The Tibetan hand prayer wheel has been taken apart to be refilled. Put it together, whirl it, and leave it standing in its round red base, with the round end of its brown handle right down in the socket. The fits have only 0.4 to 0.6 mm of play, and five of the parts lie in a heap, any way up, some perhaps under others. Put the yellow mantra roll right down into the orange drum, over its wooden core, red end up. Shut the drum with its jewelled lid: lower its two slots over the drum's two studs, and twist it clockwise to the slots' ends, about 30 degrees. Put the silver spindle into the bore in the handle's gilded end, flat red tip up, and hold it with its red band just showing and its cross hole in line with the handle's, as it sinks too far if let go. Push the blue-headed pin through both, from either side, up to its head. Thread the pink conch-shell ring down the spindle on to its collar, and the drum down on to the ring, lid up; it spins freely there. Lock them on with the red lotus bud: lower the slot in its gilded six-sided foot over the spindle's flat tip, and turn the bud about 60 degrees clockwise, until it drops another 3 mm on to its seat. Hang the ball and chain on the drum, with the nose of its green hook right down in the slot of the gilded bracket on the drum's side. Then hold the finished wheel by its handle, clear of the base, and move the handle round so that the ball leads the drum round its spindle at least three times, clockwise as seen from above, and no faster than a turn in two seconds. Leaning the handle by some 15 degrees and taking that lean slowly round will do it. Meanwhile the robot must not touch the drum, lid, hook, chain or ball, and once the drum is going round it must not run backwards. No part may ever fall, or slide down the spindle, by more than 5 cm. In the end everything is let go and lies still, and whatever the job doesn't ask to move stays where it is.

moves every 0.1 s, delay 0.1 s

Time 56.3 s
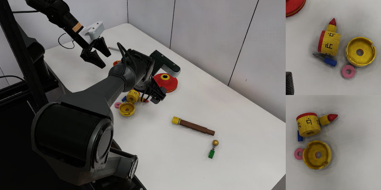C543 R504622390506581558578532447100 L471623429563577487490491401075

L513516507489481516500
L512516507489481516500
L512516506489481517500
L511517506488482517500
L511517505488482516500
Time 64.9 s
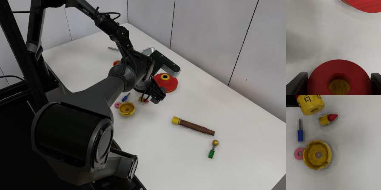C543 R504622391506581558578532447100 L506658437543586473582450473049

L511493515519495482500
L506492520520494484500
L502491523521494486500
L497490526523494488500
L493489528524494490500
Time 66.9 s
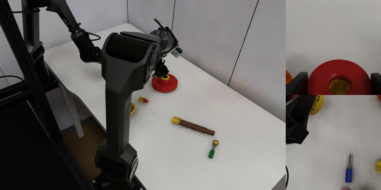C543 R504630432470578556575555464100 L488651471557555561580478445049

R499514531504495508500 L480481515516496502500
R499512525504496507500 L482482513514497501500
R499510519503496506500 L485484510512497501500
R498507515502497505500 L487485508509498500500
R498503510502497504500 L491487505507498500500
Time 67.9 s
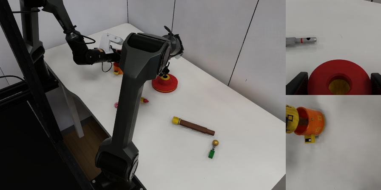C543 R505638446460571558571564471100 L477645478549541577585497447049

R497497498 L497502501
R498497499 L498505500
R499498499 L499502500
hold
L500496500502501498500
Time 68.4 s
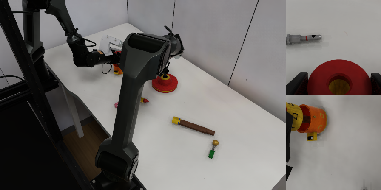C543 R504638446458570557570565471100 L476647479547541578586499448049

L500495499502501498500
L500496499502501499500
L501496499
L501497499
hold
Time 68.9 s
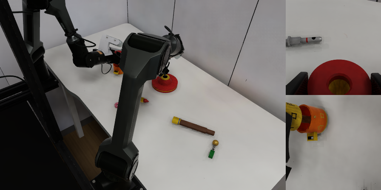C543 R504638446458570557570565471100 L476647479548539578585499448049

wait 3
L499502501
L499505501501500500500
L499505501
L499505501
L499503500
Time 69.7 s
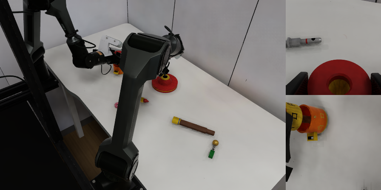C543 R504638446458570557570565471100 L476647479549538579585500447049

L499502500
L500502500
L500502501
L499502501
hold
hold
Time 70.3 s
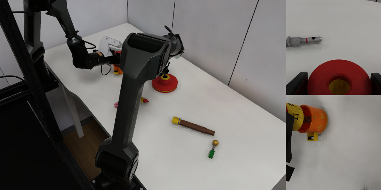C543 R504637446458570557570565472100 L476647479549538579585500448049

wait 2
L500501500
L500502501
L499502501
L499503501
L499503502
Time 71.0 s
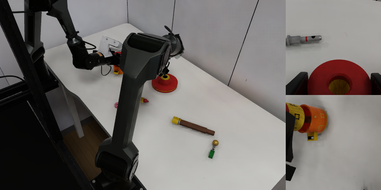C543 R504638446458570557570565471100 L476648479549538579585500447049

L499503502
L500503501
L500504501
L500505501
L500505501
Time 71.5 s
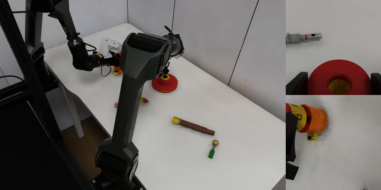C543 R504638446458570557570565471100 L476650479549538578585500447049

L500505501
L500506501
L500508501
L500509501
L500510501
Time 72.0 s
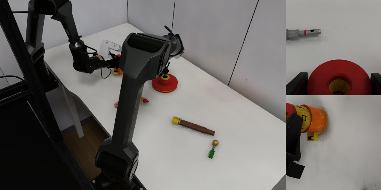C543 R504638446458570557570565471100 L476652479549538578585500447049

L501509501
L501509501
L501505501
L501505501
L501506501
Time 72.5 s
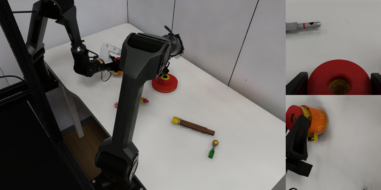C543 R504638446458570557570565471100 L475656479549538578585501447049

L501507501
L502504501
L502501501
L502499501
L503499501
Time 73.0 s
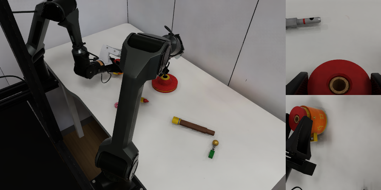C543 R504638446458570557570565471100 L475658479549539578585501447049

L502499501
L502499501
L502498501
L502499500
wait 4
L500500500500500501520
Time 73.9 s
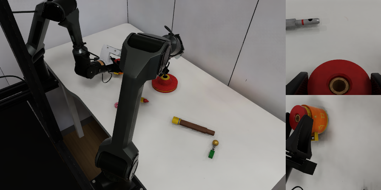C543 R504638446458570557570565471100 L476658479549538578585500447049

L500500500500500501520
L500500500500500501513
hold
hold
hold
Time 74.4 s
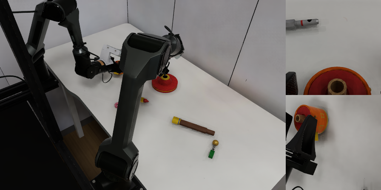C543 R504638446458570557570565471100 L476658479549538578585500447068

hold
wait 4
R507510493497501495489 L495494490
R513521486494502490489 L490488481
R522530480491504485494 L484483473
R528534478490505481500 L480482469
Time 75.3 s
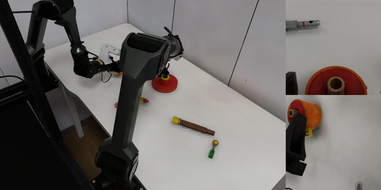C543 R505641443461574555573561469090 L475655476549538579585499448068

R525526483492504484500 L481486476
R527524483494503483500 L479486476
R528523481494502481500 L477484475
R525519484496502483500 L480486479
R527518483496501481500 L486491490
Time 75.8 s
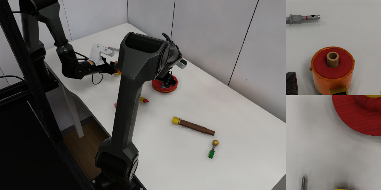C543 R514652434480586546583540460090 L468648464549539578585498448068

R529517481497500479500 L492496498
R531516480498498475500 L496498501
R531514481499496474500 L497498501
R526509486502493475500 L497498501
R521505490504490476500 L497498501
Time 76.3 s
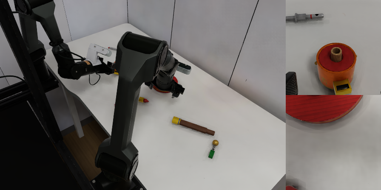C543 R525659424505591541591513461090 L466647462548539578586499448068

R513501494506486478500 L498498501
R506499498508484480500
R495497501509482484500
R487496503510480486500
R477496503511477490500
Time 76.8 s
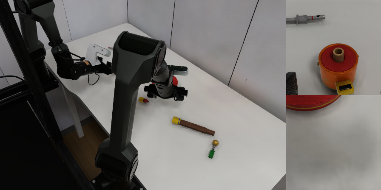C543 R529661419519585549597491478090 L466647462548539579585500448068

R469496503511476493500
R459496501510475498500
R454497498510475501500
R466497500507482502500
R464497497506483504500
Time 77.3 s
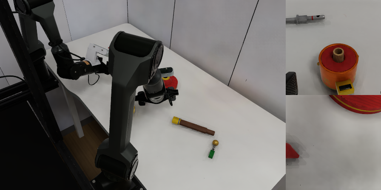C543 R517661417508578562599485507090 L466647462548539579585500448068

R461497494506483505500
R462498494505484506500
R461498491504484507500
R462497490503485507500
R463498489503486507500
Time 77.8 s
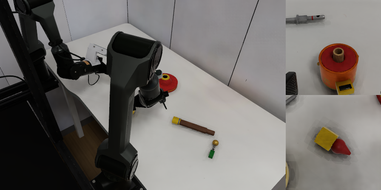C543 R505661414491575565596489525090 L466647462548539579585500448068

R469498492502488506500
R474498493502490506500
R477497494502492506500
R479497494502492505500
R482498494501493505500
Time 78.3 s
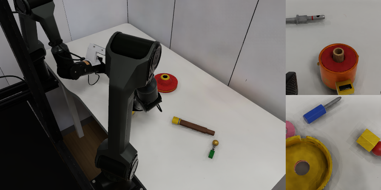C543 R496660410479573565593495537090 L466647462548538579585500448068

R483498495501494504500
R484498495501495504500
R485498496501495504500
R484497496501495504500
R486497497501495504500
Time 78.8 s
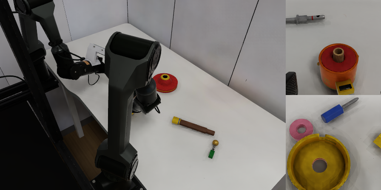C543 R492660408474573563591497541090 L466647462548538579585500448068

R488498498501496503500
R491498499501497503500
R492498499501497503500
R492498500501498503500
R492498500501498502500
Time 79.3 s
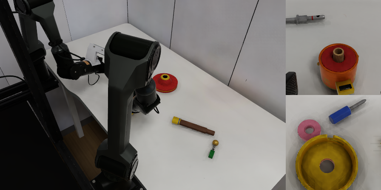C543 R490660407471572563590498543090 L466647462548538579585500448068

R495499500
R496500500
R498500500
hold
hold
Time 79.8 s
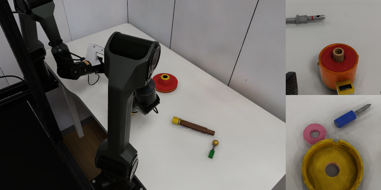C543 R489659408470571563590499544090 L466647462548538579585500448068

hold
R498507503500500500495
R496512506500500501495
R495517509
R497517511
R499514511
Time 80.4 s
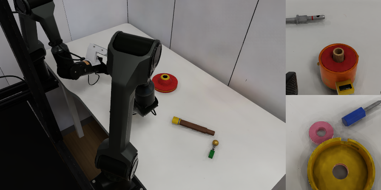C543 R487664408468572562589501545085 L466647462548538579585500448068

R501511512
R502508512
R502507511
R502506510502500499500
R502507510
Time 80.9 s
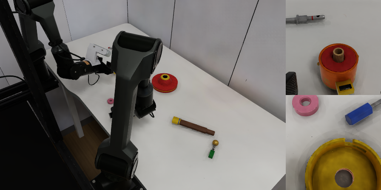C543 R485668410468572562589501545085 L466647462548538579585500448068

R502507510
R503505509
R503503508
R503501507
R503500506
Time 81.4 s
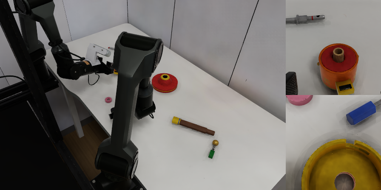C543 R485671411467571562589501546085 L466647462548538579585500448068

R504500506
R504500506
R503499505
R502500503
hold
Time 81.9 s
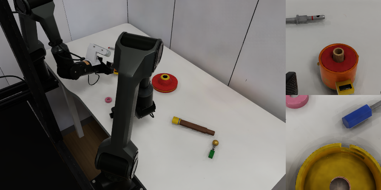C543 R486671412468571563589500546085 L466647462548538579585500448068

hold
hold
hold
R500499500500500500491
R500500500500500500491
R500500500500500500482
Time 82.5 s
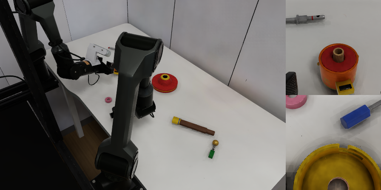C543 R486671412468571563589500545079 L466647462548538579585500448068

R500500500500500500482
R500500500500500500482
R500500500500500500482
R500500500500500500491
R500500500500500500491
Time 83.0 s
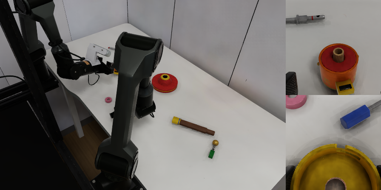C543 R486671412468571563589500545065 L466647462548538579585500448068

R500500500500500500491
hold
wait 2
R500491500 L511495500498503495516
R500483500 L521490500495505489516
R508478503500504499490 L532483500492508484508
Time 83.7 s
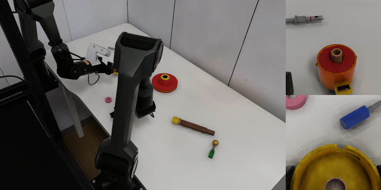C543 R486670413468571563589500545065 L467646462550538578584498446080

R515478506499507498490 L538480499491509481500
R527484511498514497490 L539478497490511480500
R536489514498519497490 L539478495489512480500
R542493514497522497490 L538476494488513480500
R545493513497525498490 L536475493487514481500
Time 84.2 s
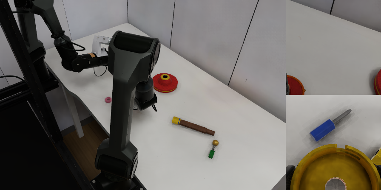C543 R493664416479572566595498532065 L481636462569528567573471438084

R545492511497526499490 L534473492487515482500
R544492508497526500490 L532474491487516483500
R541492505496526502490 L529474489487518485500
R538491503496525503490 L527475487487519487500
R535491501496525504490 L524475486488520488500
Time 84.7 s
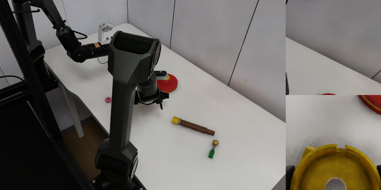C543 R509662420502576565600499499065 L493621461586511550547444432084

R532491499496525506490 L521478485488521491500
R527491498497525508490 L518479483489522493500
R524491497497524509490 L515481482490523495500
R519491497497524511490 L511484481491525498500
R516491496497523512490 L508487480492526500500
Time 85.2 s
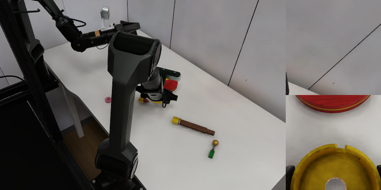C543 R520661420515580558594506466065 L499603458596490526511429431084

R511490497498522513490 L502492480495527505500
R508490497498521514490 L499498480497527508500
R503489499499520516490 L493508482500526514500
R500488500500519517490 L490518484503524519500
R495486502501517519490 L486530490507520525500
